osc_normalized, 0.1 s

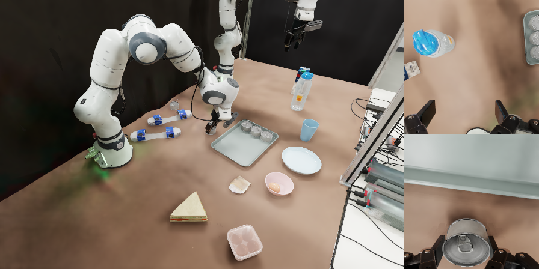R 263 -66 25, -33 -1 -94, 2 -100 0, 64. L 476 422 396, -8 1 -100, -30 -95 2, 87. Camera 807 -897 801, -46 62 -64, 81 59 0

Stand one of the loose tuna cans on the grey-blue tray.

[0.000, 0.001, 0.016, 0.000, 0.000, 0.000, 0.45, -0.045, -0.047, -0.031, 0.003, -0.002, -0.048, -0.99]
